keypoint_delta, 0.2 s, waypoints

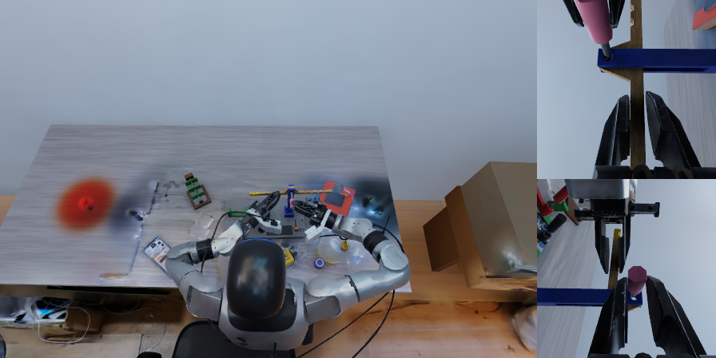R 63 834 386, -89 1 45, -1 -100 0, 15. L 11 862 432, 69 0 72, 0 100 0, 13. Camera 1049, -2 87 50, 100 2 0

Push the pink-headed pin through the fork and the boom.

R500500503501484500501513500 L500500500500487500500513500
